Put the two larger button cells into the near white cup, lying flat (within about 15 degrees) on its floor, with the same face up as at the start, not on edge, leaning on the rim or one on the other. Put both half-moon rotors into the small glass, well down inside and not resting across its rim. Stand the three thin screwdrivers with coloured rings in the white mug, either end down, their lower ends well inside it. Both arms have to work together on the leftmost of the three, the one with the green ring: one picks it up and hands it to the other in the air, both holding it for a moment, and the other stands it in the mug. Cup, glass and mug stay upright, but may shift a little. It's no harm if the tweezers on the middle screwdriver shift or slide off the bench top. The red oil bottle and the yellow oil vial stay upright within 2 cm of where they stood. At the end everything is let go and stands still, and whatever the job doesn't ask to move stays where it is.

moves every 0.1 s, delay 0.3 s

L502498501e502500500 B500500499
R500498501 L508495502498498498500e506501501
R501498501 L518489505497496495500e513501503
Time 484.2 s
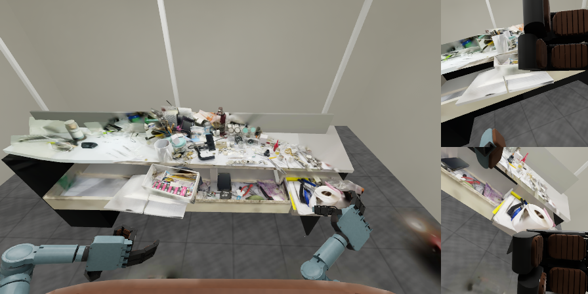C539 R608662349474572564404488475145e602627252 L410677326469545584595509530147e393632244 E500539

L526483507497495492500e519501504
L533477509496494490500e525501506
L538470510495494488500e529500508
L541463510494493487500e533498509
L543458509494493485500e535496509
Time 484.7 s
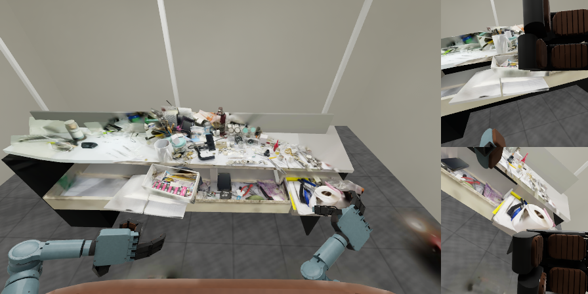C539 R608662349474572564404488475145e602627252 L420670328468554578593501537147e400632246 E500539

L544454507494494484500e537494509
L542451505493494484500e537492509
L540448503493495483500e537490509
L536447500494496483500e535488509
L532448498494497485500e532487508
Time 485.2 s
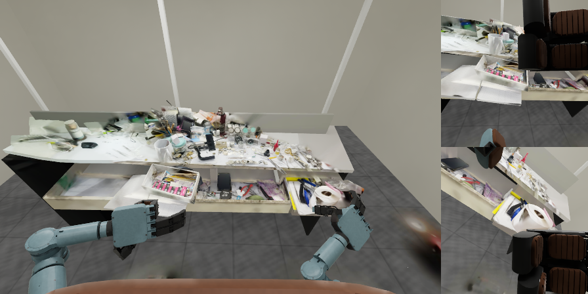C539 R608662349474572564404488475145e602627252 L443647332477572566585482550147e418630250 E500539

L528452497494497486500e529486507
L523457497495498487500e525487506
L517465496496499489500e519489505
L512474496497500493500e514491504
L507486498498500496500e508495502
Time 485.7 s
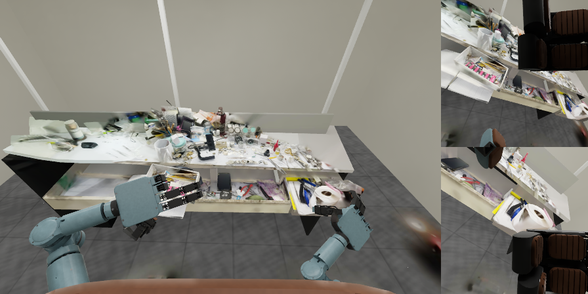C539 R609662349474572564404488475145e602627252 L460619330497584554573465559147e434623254 E500539

L502495500e503498500
hold
hold
hold
hold
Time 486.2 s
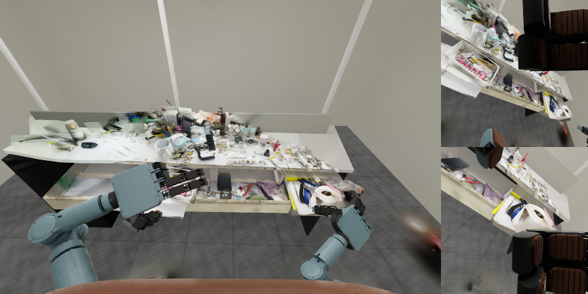C539 R609662349474572564404488475145e602627252 L463613330502585552571462560147e438621256 E500539

L501501500e500500499
L504502501501501502500e500500500
L507503503502502504500e500499501
L511503504503503506500e500498503
L515504505505504508500e500498503
L518505506506505510500e500498504
L520506506507506512500e500497505
L522507507509507515500e499497506
L524508507510508517500e499497506
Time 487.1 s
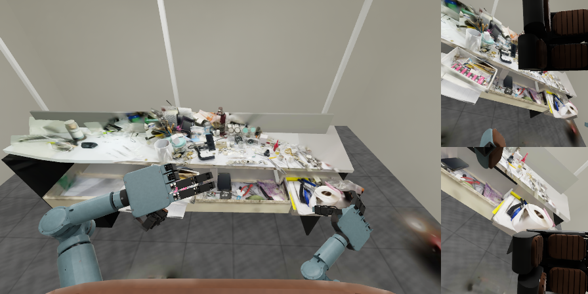C539 R609662349474572564404488475145e602627252 L469615332495581559579467553147e439620257 E500539

L525509506512509518500e498497506
L525510505514510520500e498497506
L525511505516512522500e498497507
L524511505519513524500e497497507
L523511505522513526500e497497506
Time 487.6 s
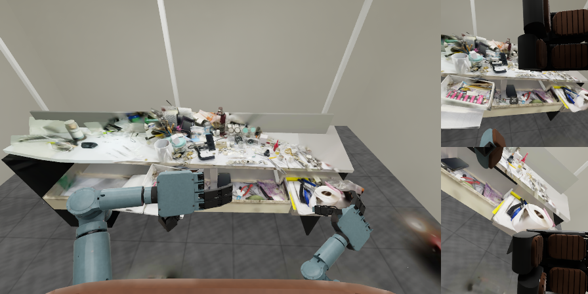C539 R608662349474572564404488475145e602627252 L482620335481562576593486534146e438618260 E500539

L521510506523514527500e496497507
L519509506525516529500e495496509
L517507507528517531500e494497509
L515505508529518531500e493497508
L513503509531520532500e493497509
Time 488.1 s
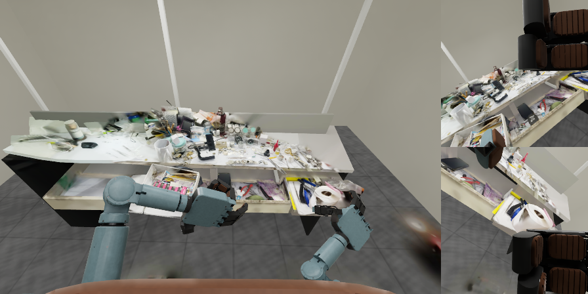C539 R608662349474572564404488475145e602627252 L494626339485513598596526511146e436617263 E500539

L511500509532520534500e492497509
L511497508533520535500e491497510
L512494507534521535500e490497510
L511492507535521536500e489497511
L511490506535521537500e489496512
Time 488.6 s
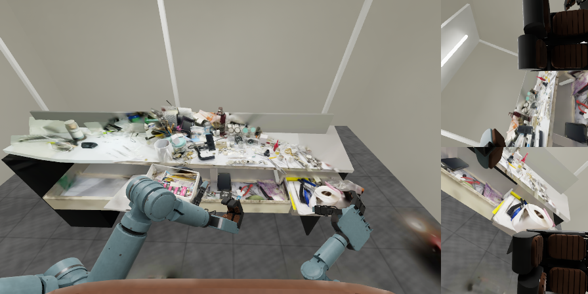C539 R608662349474572564404488475145e602627252 L502626344538456581562577513146e432615269 E500539

L511489503535521538500e489495512
L512488501535520538500e488495512
L512489499535519538500e488494513
L511490497535517537500e488494513
L511490494534516536500e488493513
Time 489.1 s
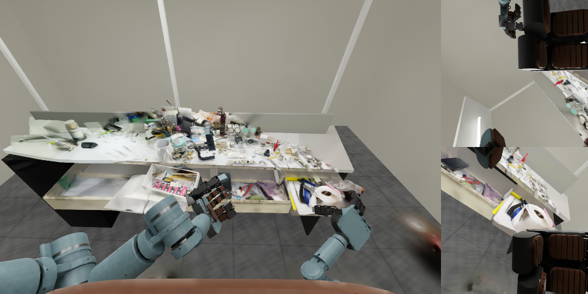C539 R608662349474572564404488475145e602627252 L508621345591467525515582555146e426612275 E500539

L511492492533515536500e489493513
L509494492533513534500e489492512
L508495491532512532500e490492512
L508497490531510530500e490492511
L506498490529509528500e491492510
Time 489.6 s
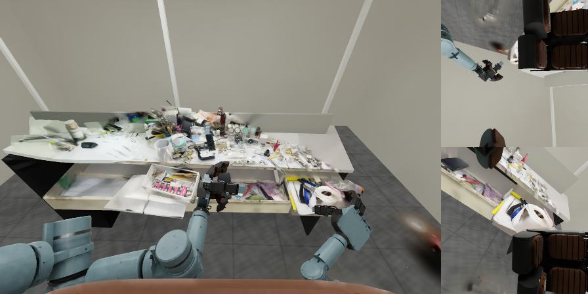C539 R608662349474572564404488475145e602627252 L514616341596529495495534594146e420609282 E500539

L505500490527508526500e491492510
L504500490525507522500e492492509
L503501490523506519500e493493508
L502502491520505517500e494494507
L501502493516504514500e495494506
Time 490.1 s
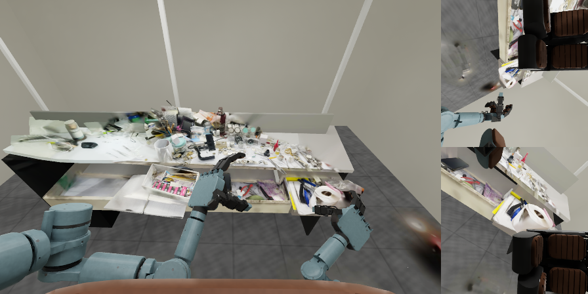C539 R608662349474572564404488475145e602627252 L516616337573567507504485599146e416605286 E500539

L501502494513504510500e496495505
L501502496510503507500e497497503
L500501498505501505500e498499502
Le499499501
hold
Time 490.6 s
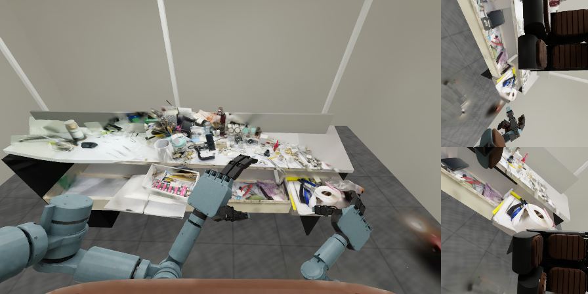C539 R608662349474572564404488475145e602627252 L517617333558578524517460590146e414603289 E500539

hold
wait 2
R499501501e500500501
R495501503497498500500e501500501
R489502505494496499500e505499501
R484502507492494499500e506499502
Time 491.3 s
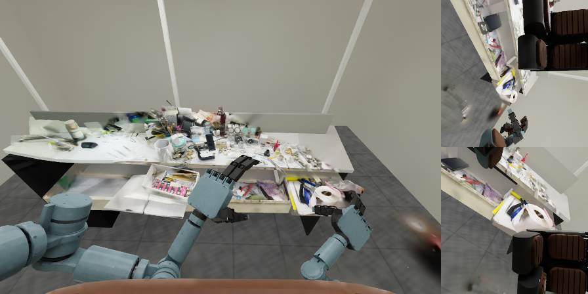C539 R608663349474572564404488475145e602627253 L517617333556579525518459589146e413602290 E500539

R479502508490491499500e508498502
R474501507489489499500e510498503
R470500506487487497500e510497504
R467499504487485495500e511497504
R465498500488483494500e511497504
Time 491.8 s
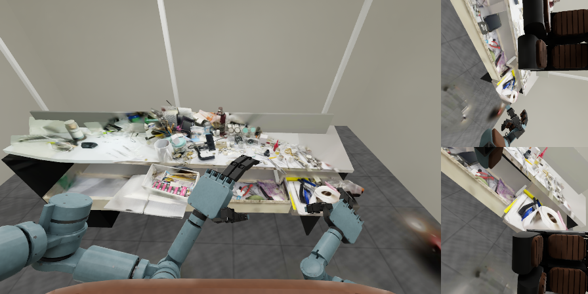C539 R599664352468583546408485464145e605627254 L517617333556579525518459589146e413602290 E500539

R463496497488482493500e511497504
R463495494488481492500e511496504
R465493491490481492500e511496504
R468492489492482492500e510496503
R471493488494483492500e509497503
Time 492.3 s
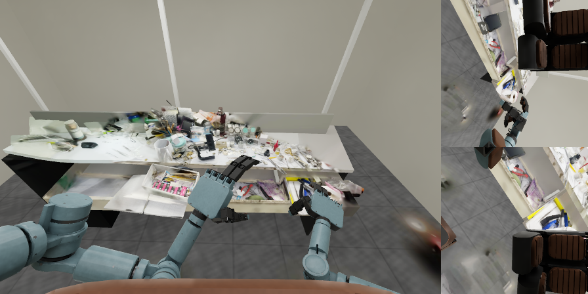C539 R578663351472595510423484438145e611625256 L517617333556579525518459589146e413602290 E500539

R475493488495484492500e508497502
R481494489496487493500e507498501
R486495492498491496500e505498501
R492497495499495498500e503499501
R498498498e501500500
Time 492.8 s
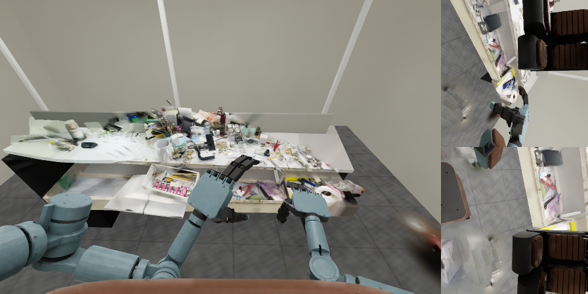C539 R565660346485599494441487421144e615624257 L517617333556579525518459589146e413602290 E500539

hold
hold
hold
hold
B505500500
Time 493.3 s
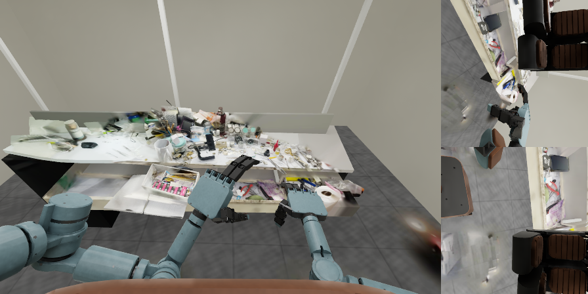C539 R563659345487599493444487418144e616623258 L517617333556579525518459589146e413602290 E500539

B510499501
B515499501
B518499501
B519499501
B519498502
B519498502
B519498502
B519498501
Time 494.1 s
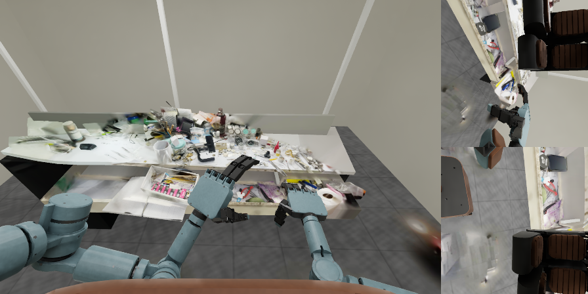C539 R560659349487599493443487419144e612623261 L513617338556579524519459589146e409602295 E500539

B519498501
B519498501
B519498502
B519498502
B519498502
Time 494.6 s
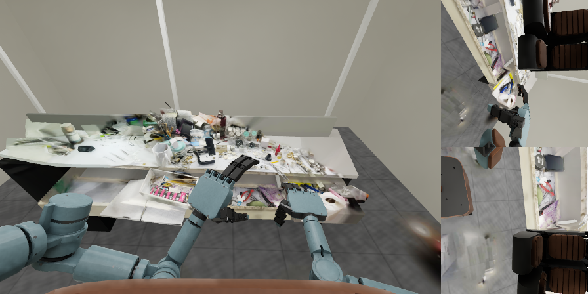C539 R558659344487599493444487418144e612624257 L512617332556579525518459589146e409603289 E500539

B519498502
B519498502
B520499501
B520499501
B520499501
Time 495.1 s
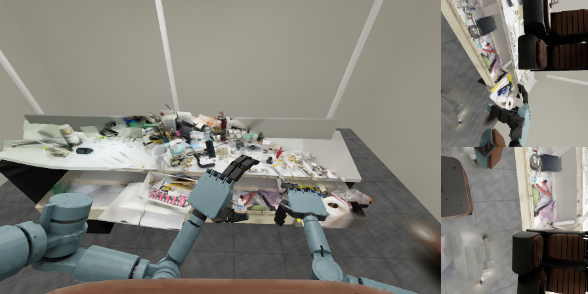C539 R563658347487599493445487418144e617622260 L517616335556579525518459589146e414602291 E500539

B519498502
B519498502
B519498502
B519498502
B519498502
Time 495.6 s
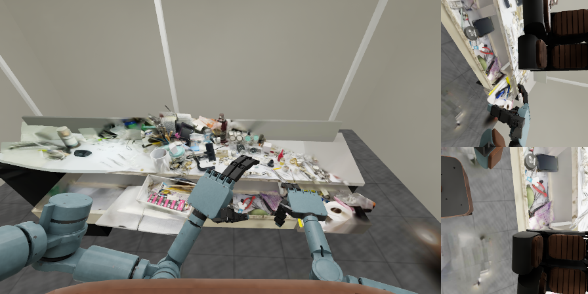C539 R563660350487599493444487418144e616624263 L517618338556579525518459589146e414603295 E500539

B519498502
B519498501
B519498501
B519498502
B519498502
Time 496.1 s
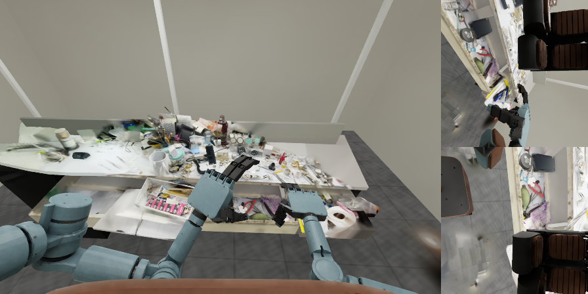C539 R565658350487599493443487419144e616622262 L518616339557579524520459589146e414602297 E500539

B519498502
B519498502
B519498501
B519498501
B520498502
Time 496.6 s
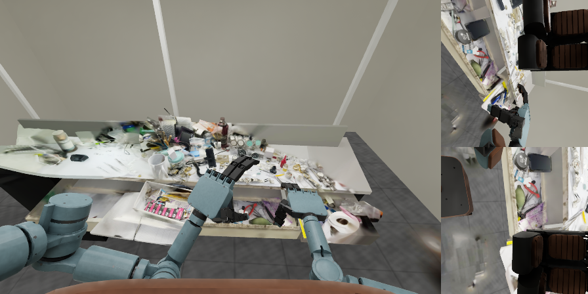C539 R561657348487599493444487418144e614621260 L515614336556579525518459589146e411600293 E500539

B520499502
B520499502
B519499502
B519498501
B519498501
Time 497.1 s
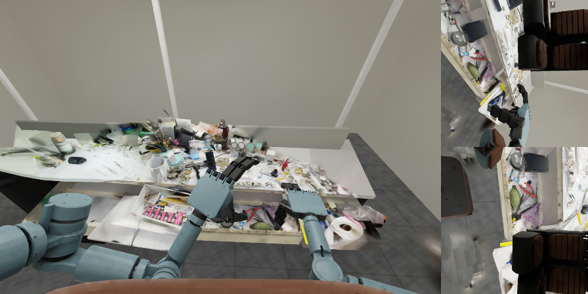C539 R560656349487599493445487418144e613620261 L514614336556579525518459590146e410599292 E500539

B519498501
B519498502
B519498502
B519498502
B519498502
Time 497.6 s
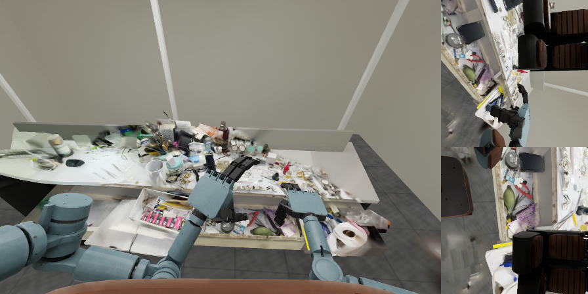C539 R563660348487599493444487418144e616624261 L517618336556579525518459589146e414603293 E500539

B519498501
B519498501
B519498502
B519498502
B519498502
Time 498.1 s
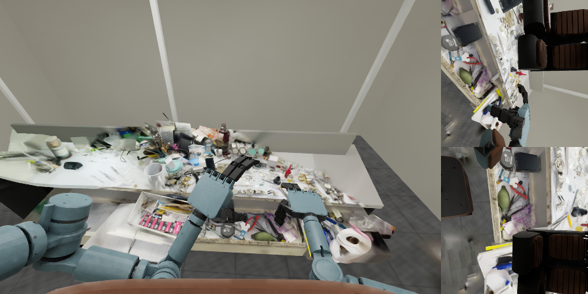C539 R560656346487599493445487418144e613620259 L514614334556579525518459589146e410600290 E500539

B519498502
B519498501
B520498501
B520498502
B520499502
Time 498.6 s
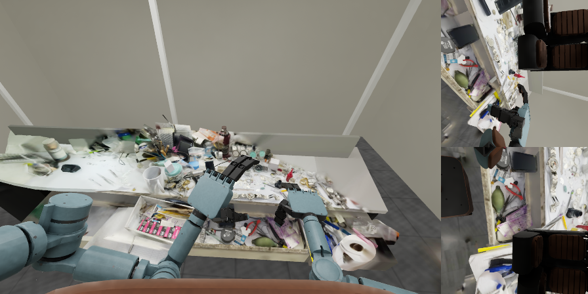C539 R562657348487599493445487418144e615621261 L515615336556579525518459589146e412600292 E500539

B519499502
B519499502
B519498501
B519498501
B519498501
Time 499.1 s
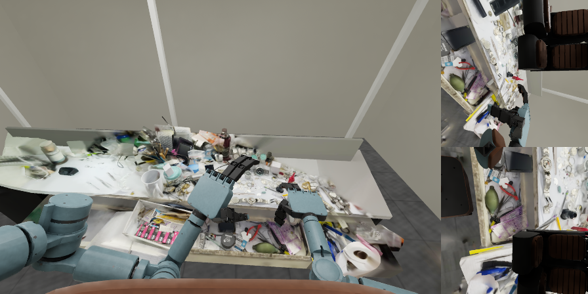C539 R561661349487599493445487418144e615626262 L515619337556579525518459590146e412605293 E500539

B519498502
B519498502
B519498502
B519498502
B519498501
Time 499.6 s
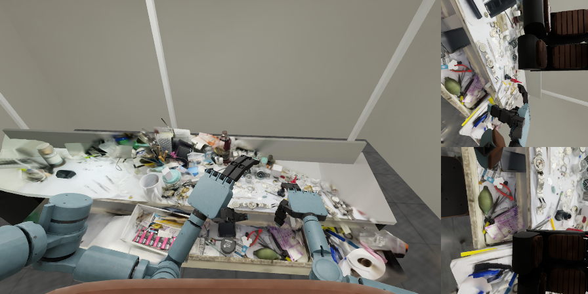C539 R561660347487599493445487418144e615625260 L515618335556579525517459590146e411604291 E500539

B519498501
B519498502
B519498502
B519499502
B519499502
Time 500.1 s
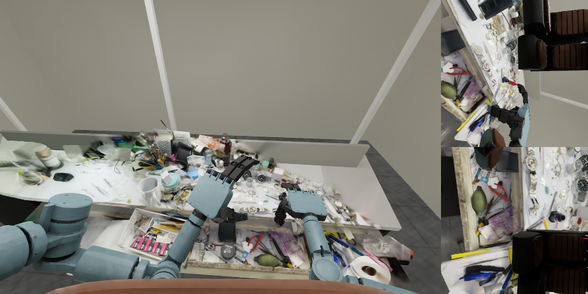C539 R562657348487599493445487418144e616621261 L516615336556579525517459590146e413600291 E500539

B519499502
B520498501
B520498502
B520498501
B519498502
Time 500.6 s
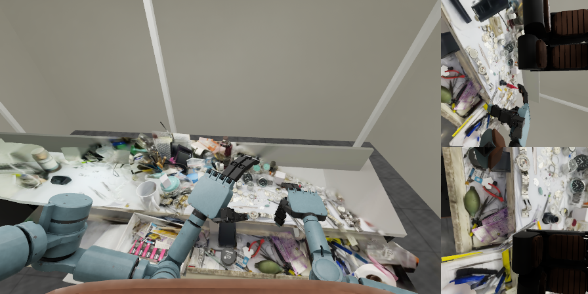C539 R565660349487599493444487418145e618624262 L519618337556579525518459589146e415604294 E500539

B519498502
B519498502
B519499502
B519499501
B519498501
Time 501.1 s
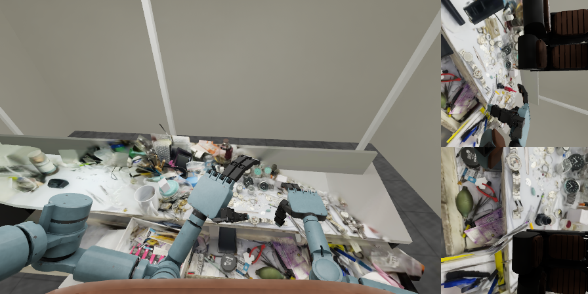C540 R563662347487599493444487418145e616626259 L516619335556579525518459589146e413605292 E500539

B519498502
B519498502
B519499502
B514499501
B509499501
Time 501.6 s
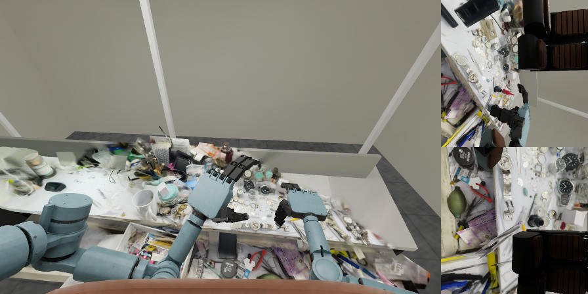C539 R564658345487599493444487418145e617623257 L518616333556579525518459589146e414602289 E500539

hold
hold
hold
hold
R502500502501499500500e504498501
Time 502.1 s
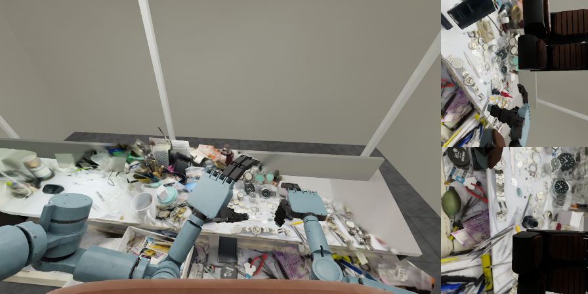C539 R562658345487599493443487419145e616621256 L516616334557579524520459589146e412602292 E500539

R509499505504497499500e516493504
R518499506507494499500e531486505
R527501505507491498500e542479505
R536506501505490498500e547473503
R541510496503491498500e546470500
R542512492500493497500e539471497
R536512491498495498500e530476495
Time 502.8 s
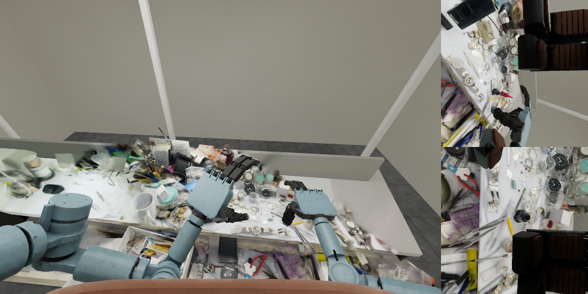C539 R572659346486599501453495412145e629615257 L516616334557579524520459589146e412602292 E500539

R524507493499497499500e518484496
R511503497e507493499
R503501500
hold
hold
